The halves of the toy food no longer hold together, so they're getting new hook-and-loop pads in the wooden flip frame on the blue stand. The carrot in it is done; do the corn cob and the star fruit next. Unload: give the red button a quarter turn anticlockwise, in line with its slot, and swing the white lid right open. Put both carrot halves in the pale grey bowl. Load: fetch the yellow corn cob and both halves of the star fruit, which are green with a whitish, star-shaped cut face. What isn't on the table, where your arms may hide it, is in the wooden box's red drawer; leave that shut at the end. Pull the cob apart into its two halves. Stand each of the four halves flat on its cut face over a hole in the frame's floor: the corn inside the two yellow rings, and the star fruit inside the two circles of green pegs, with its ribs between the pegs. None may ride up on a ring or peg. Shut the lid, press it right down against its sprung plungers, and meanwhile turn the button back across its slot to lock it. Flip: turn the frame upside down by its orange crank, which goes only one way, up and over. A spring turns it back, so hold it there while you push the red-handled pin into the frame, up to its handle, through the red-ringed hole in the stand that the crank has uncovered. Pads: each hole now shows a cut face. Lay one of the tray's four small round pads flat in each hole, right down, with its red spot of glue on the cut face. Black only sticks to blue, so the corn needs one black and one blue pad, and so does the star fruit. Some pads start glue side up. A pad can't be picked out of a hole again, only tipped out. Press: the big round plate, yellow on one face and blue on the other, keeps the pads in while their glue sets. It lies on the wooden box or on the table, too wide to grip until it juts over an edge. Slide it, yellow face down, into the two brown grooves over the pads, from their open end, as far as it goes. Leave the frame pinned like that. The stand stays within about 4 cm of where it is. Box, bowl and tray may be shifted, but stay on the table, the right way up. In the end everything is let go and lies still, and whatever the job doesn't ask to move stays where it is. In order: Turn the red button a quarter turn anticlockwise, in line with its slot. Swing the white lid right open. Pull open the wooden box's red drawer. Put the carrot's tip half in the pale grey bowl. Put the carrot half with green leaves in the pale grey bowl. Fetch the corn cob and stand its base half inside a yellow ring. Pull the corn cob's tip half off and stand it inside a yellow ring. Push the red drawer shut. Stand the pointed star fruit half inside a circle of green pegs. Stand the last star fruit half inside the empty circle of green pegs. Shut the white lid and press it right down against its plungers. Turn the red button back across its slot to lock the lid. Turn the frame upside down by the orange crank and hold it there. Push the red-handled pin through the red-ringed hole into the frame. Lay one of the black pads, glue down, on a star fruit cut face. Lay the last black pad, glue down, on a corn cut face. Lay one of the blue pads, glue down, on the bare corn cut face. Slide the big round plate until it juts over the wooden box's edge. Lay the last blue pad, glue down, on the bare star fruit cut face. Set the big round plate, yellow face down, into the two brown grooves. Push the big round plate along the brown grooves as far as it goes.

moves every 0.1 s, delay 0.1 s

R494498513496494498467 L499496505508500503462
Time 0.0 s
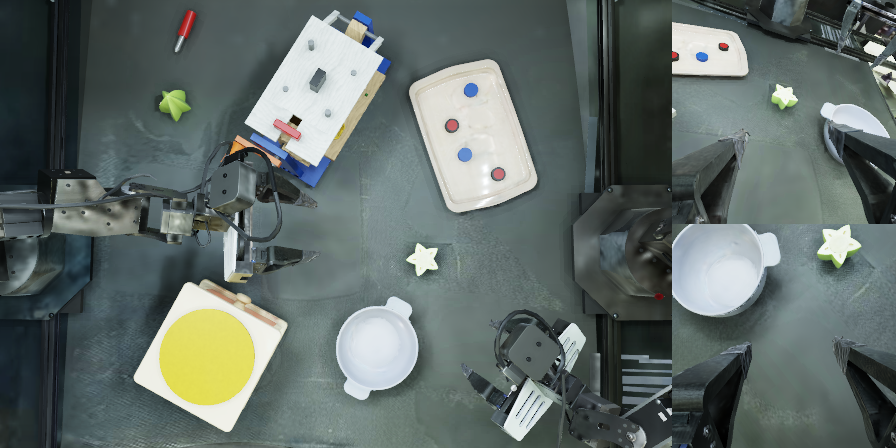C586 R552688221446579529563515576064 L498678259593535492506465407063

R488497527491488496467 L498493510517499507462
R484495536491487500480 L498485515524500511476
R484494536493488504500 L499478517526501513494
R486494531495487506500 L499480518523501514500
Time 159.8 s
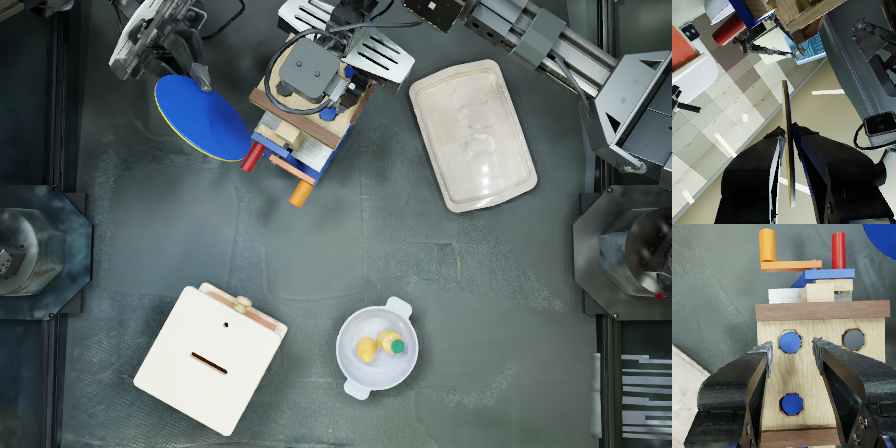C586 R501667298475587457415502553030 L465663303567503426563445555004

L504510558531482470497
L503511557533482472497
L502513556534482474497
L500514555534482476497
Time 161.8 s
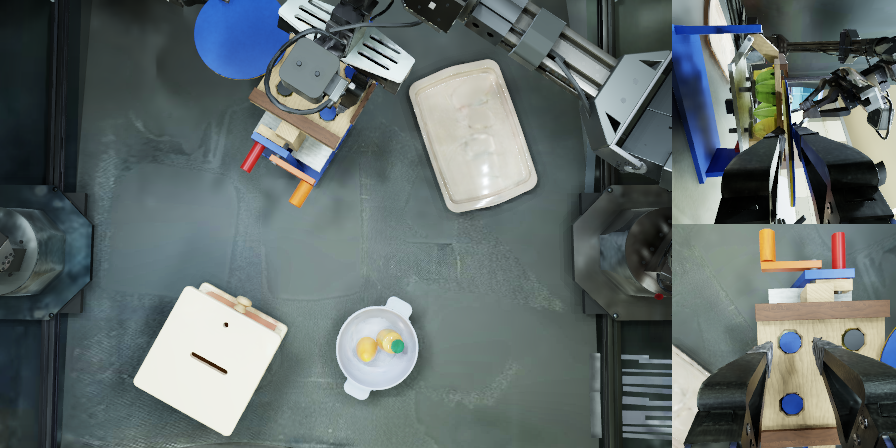C586 R501667298475587457415502553030 L469677337591497460498400503004

hold
hold
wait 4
R515498494 L501502499
R530497488 L502504498501500499497
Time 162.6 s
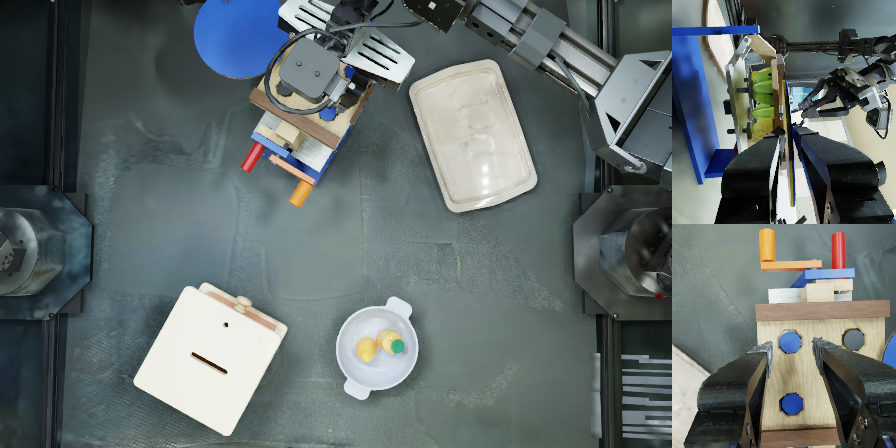C586 R502667298475587456415502553030 L469677337592497460498400503004

R548495480 L504505497
R561496476 L505506496
R568498473 L506507494
R570500473 L507506493
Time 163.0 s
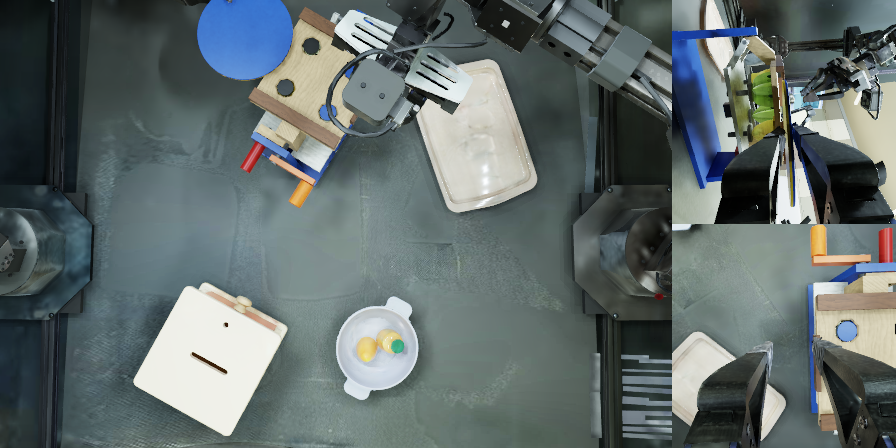C586 R519663291474586457415501553030 L471677336592497460497400500004

R560503476 L509505493
R550504480 L509505493
R529507488 L510504492
R513508495 L511504491
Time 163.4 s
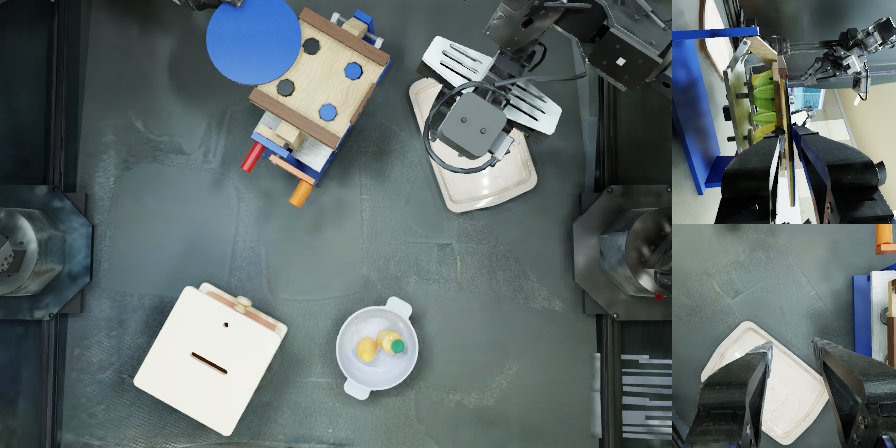C586 R538661283473587458416499554030 L474677335591497460497400501004

R504510499498499498500 L514502490
R502509500498499497500 L516502487
R501509500 L518501486
R501509499 L518502487
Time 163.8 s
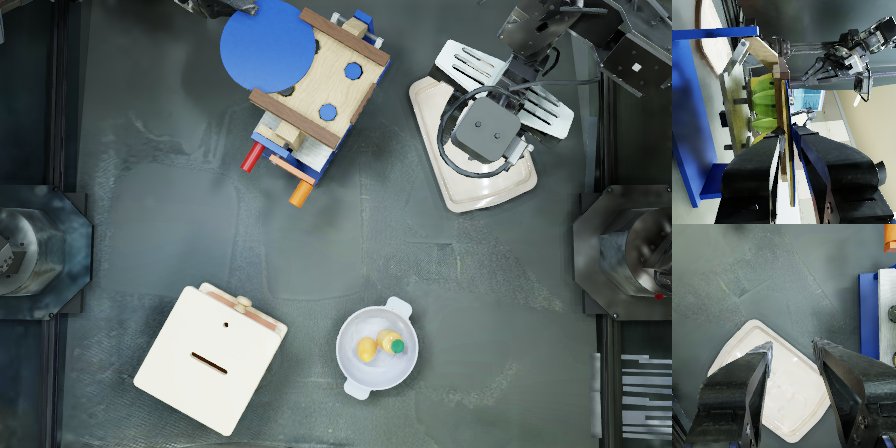C586 R540661282473587458416500554030 L479677332592497460497400501004

R500509499 L516502488
R500507500 L515502490
R500504500 L509502492
R500502500 L503502496
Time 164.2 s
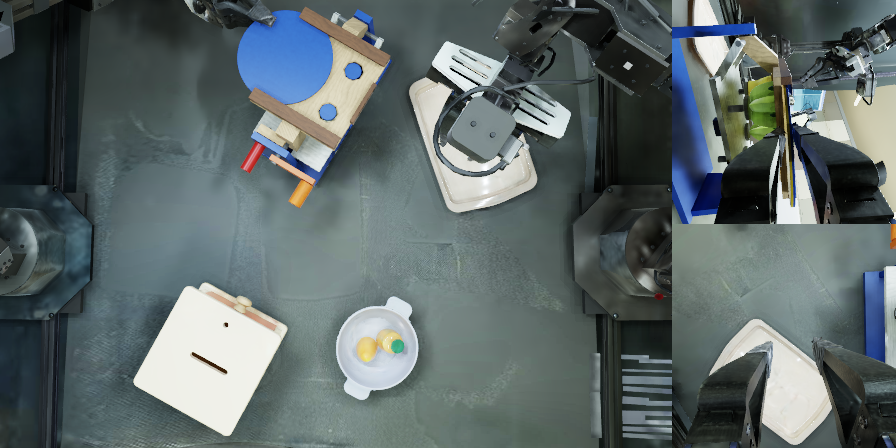C586 R540662282475587457416502553030 L484677328591497459497400501004

L500502498
L499502499
L499502499
L499502499
L499502499499500501517
L499501499500501501517
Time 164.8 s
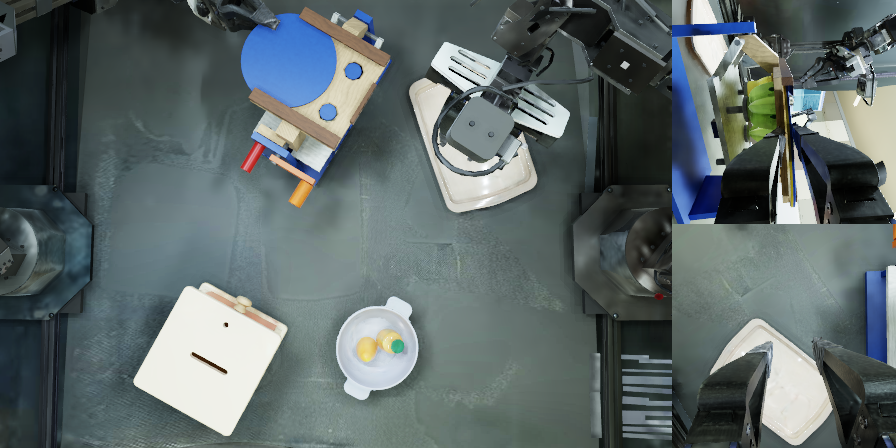C586 R541663282475587456415502553030 L485677327591496460497400502005

L499501500500501500512
hold
hold
hold
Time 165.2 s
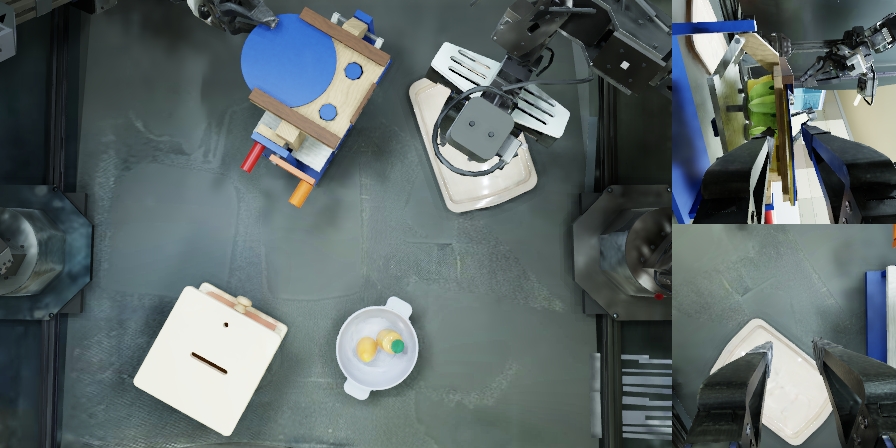C586 R541663282475587456415502553030 L485677327591497459497400502019

hold
L491501500
L483501499
L476501498
L473501497
L476500496
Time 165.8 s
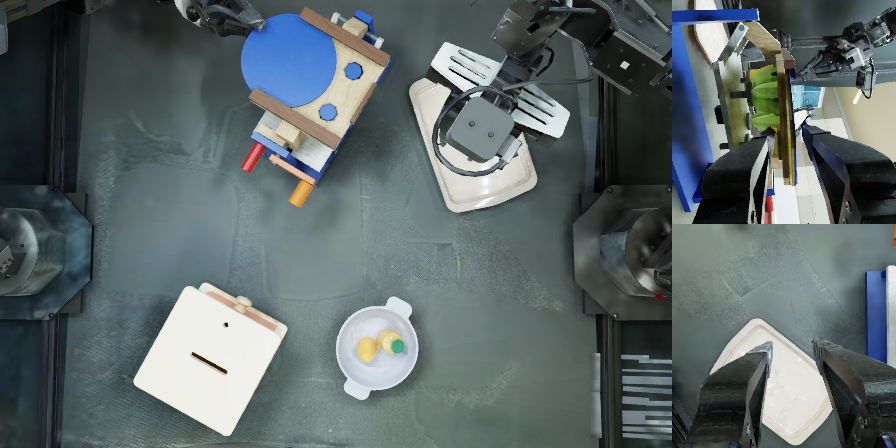C586 R541663282475587456415502553030 L480678326591497459497400502019

L478501496
L486505497
L493508498
L498507498
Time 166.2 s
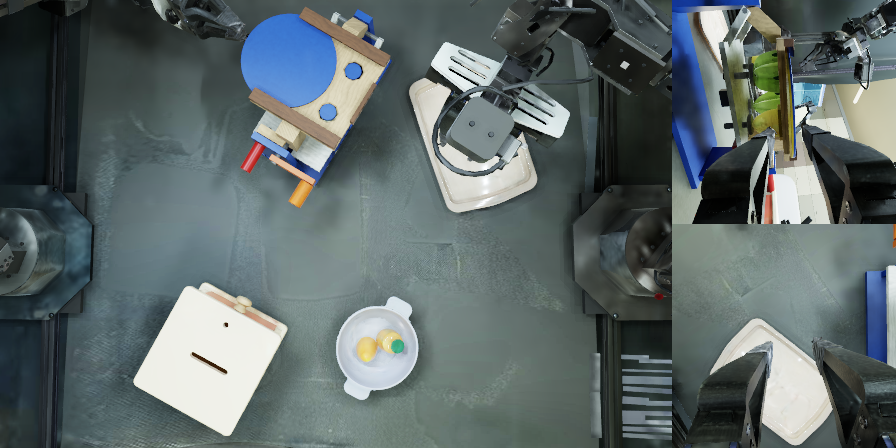C586 R541663282475587456415502553030 L473679326591497459497400501019

L499506497
L498506498
L498506498
L498505498
L499505499
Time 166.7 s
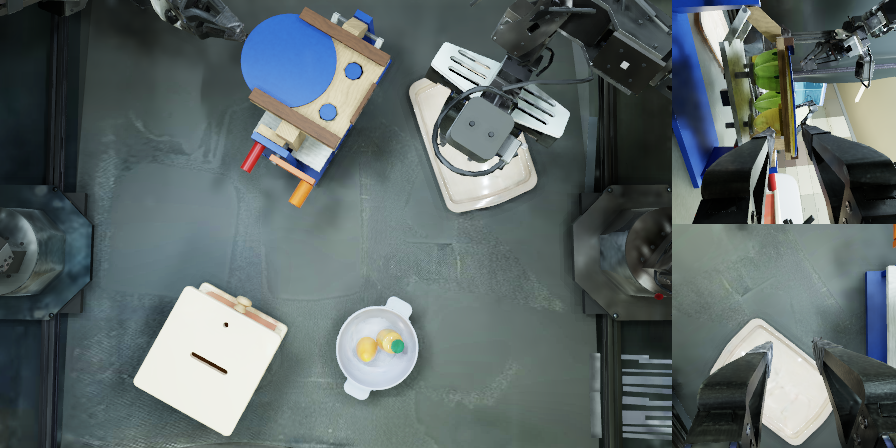C586 R541663282475587456415502553030 L473679326591497459497400500019

L499504499
L499503500
L500502499
hold
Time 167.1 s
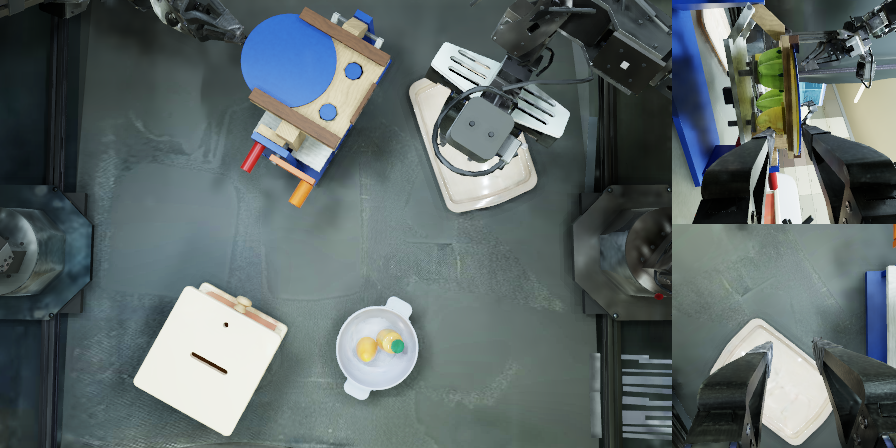C586 R541663282475587456415502553030 L473680325591497459497400502019

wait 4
L503500499
L505500497
L510499494
L516499491
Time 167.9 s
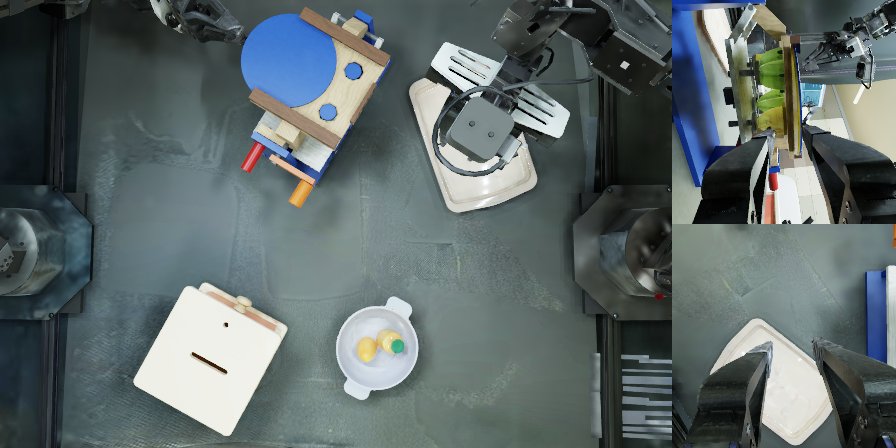C586 R541663282475587456415502553030 L473680325591496460497400502019

L520498488
L521498486
L520497486
L520496487
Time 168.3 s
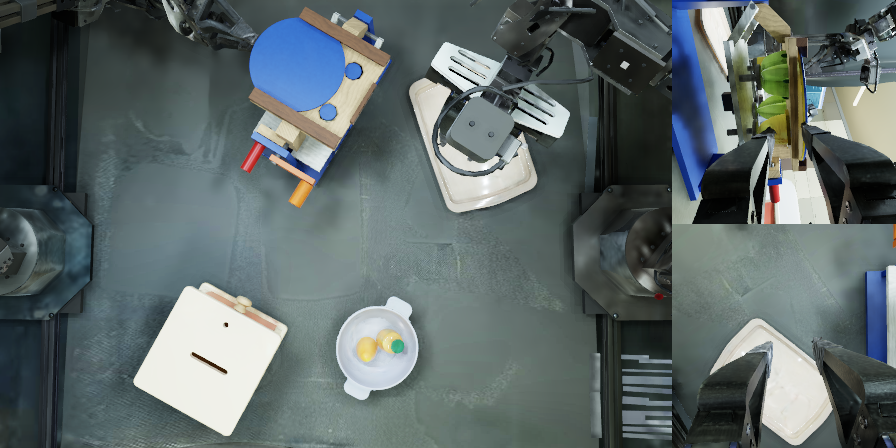C586 R541663282475587456415502553030 L478681323592496460497400503019

L517495489
L515494490
L512494491
L511494492
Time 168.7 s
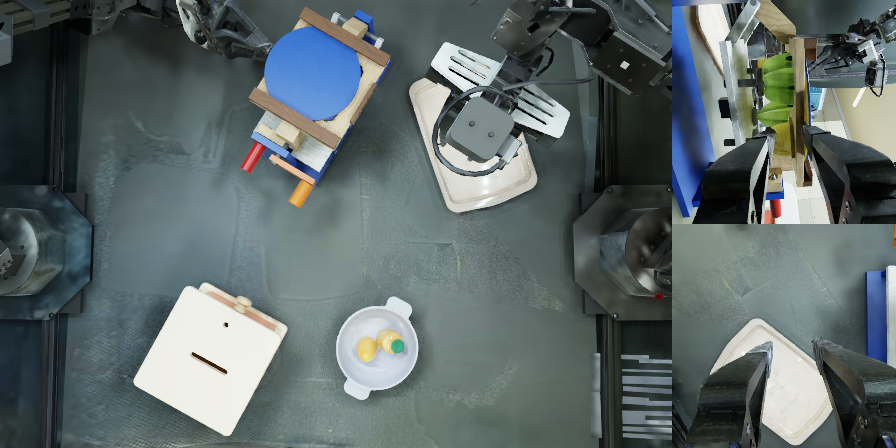C586 R541663282475587456415502553030 L483681320591496460498400503019

L508493494
L505493496
L504493496
L503493497
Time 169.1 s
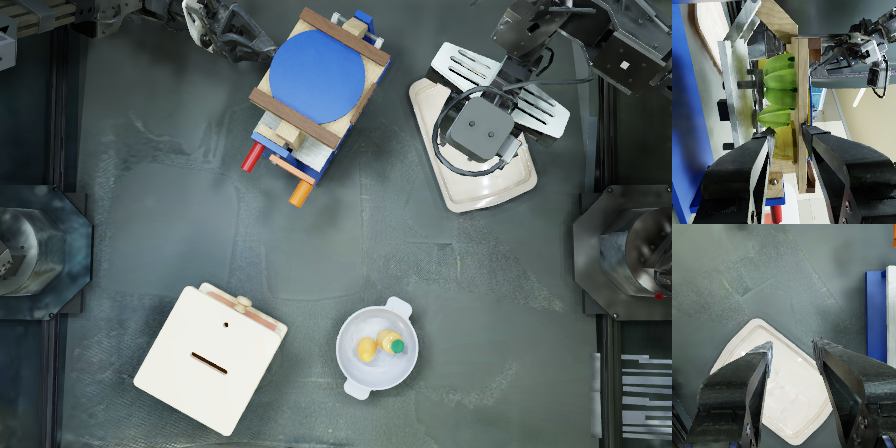C586 R541663282475587456415502553030 L485682319591497460498400503019

L503493497
L503492497
L493495502
L482497507
L473499511
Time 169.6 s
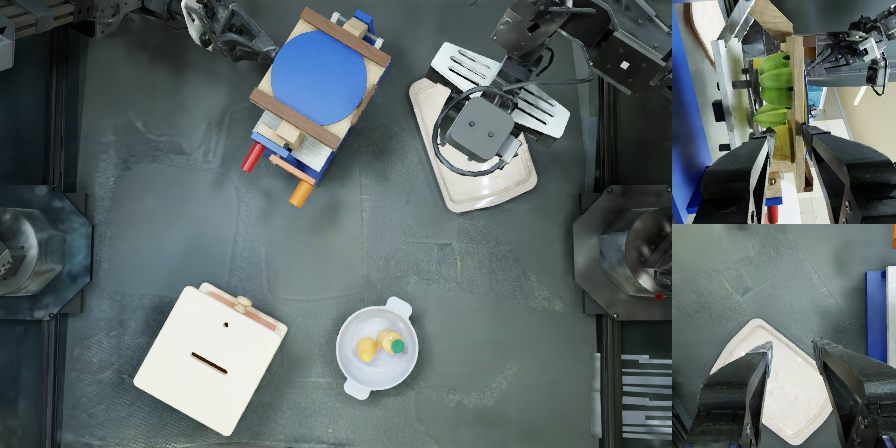C586 R541663282475587456415502553030 L484680318591497459497400502019

L468500516
L477500512
L488500506
L496500501
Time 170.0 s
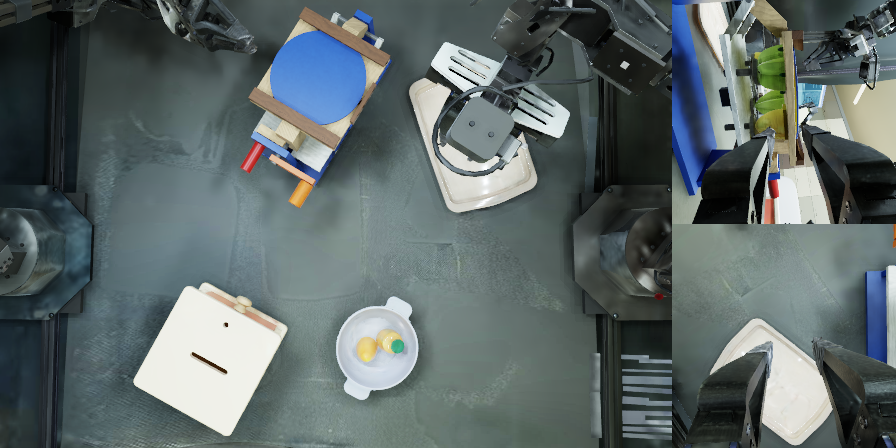C586 R541663282475587456415502553030 L476680322591497459497400502019

L498499500
L498500501
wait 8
L508499497
L516499494
L522498491
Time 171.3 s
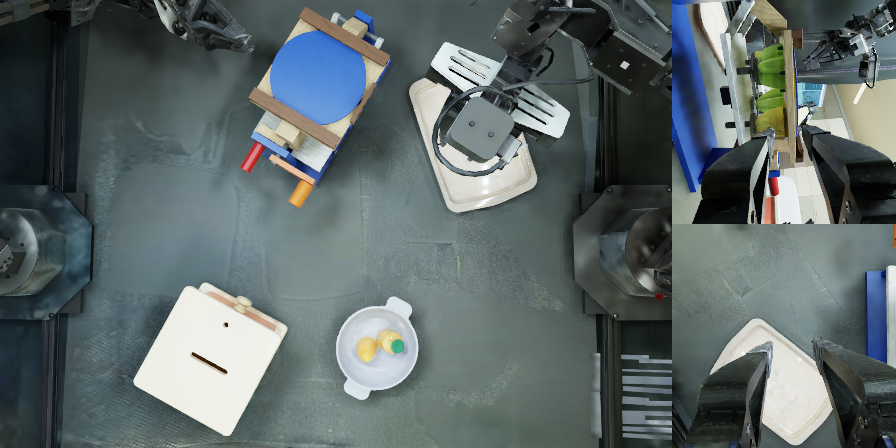C586 R541663282475587456415502553030 L476680323591497460497400502019

L526498489
L521498491
L515498493
L512497496
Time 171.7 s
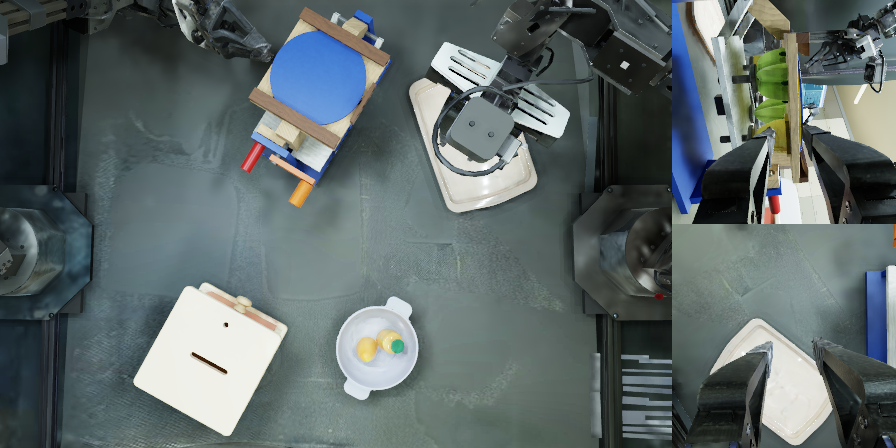C586 R541663282475587456415502553030 L482680319591497459497400502019

L511498496
L509497496
L507497497
L504497498
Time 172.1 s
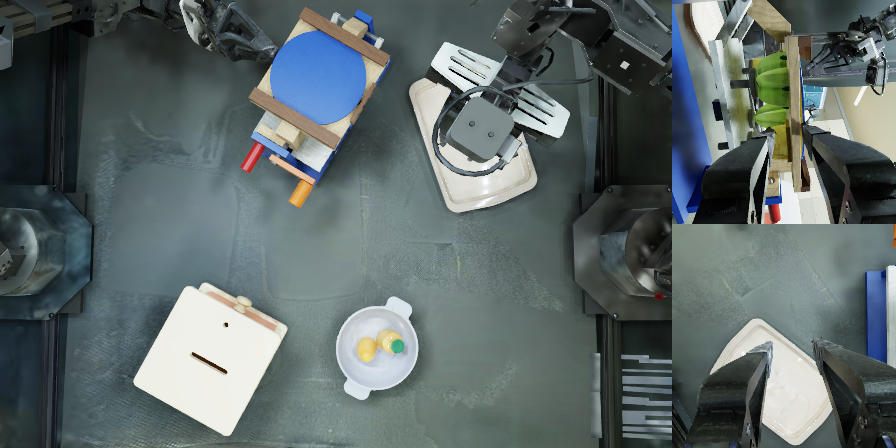C586 R541663282475587456415502553030 L484680318591497459497400502019

L504498499
L504497498
L504498498
L503499498
L502499499
hold
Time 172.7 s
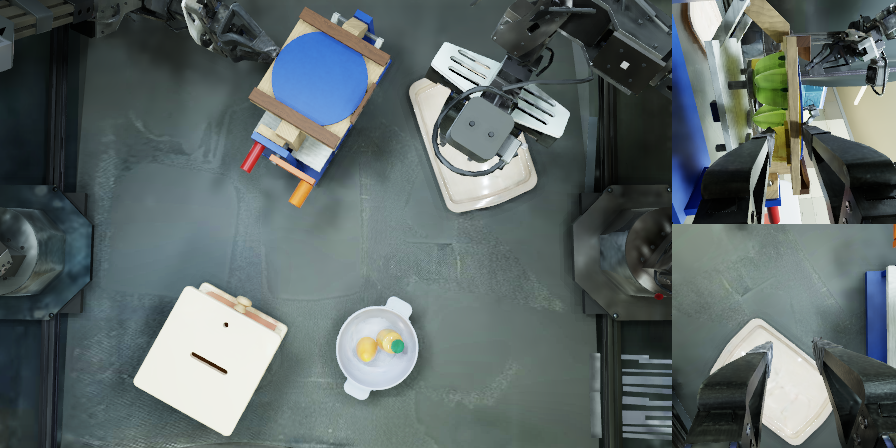C586 R541663282475587456415502553030 L485680318591496459497400502019

hold
hold
L487500506500500500525
L474500512500500500525
L462501518500499500514
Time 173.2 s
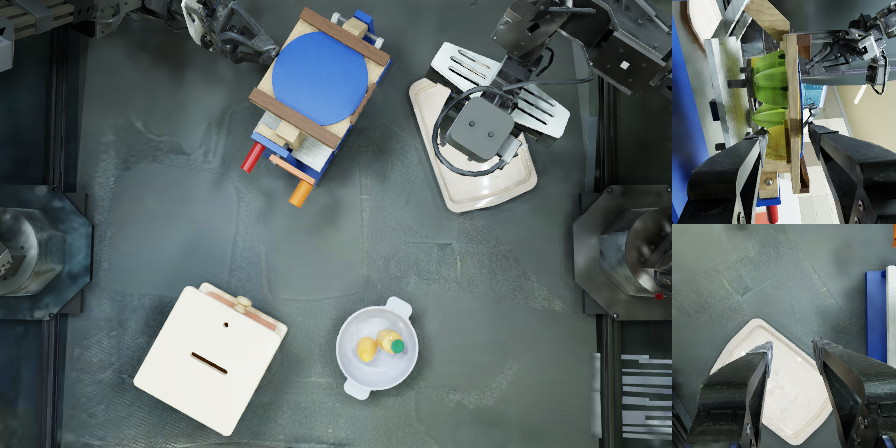C586 R541663282475587456415502553030 L484680318591497458497400502036

L456501523
L469500516
L484501507
L495501501
